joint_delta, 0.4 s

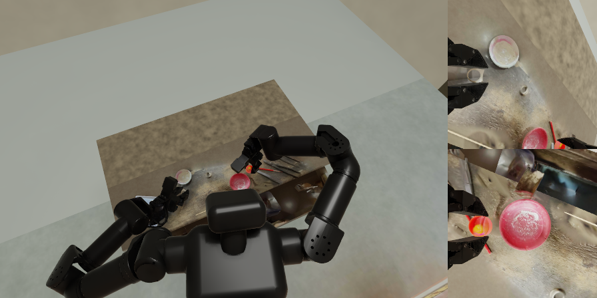R joints -107 -36 125 -106 -14 19 59, 432 -127 61, 0 0 -100, 72 69 0, 34. L joints 34 64 12 -148 68 46 21, 332 196 68, 58 -34 -74, -51 -86 -1, 24. Camera -120 29 1254, 49 -3 -87, -7 -100 -1

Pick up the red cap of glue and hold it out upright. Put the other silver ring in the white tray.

R516512471504486549509466 L658444668504453491417476
